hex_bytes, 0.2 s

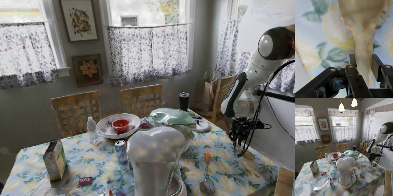R 502 662 834, 1 100 -8, -100 0 -9, 26. Camera 701, -2 37 93, 100 6 0

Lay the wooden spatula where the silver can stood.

7E47E5876800800800FFF
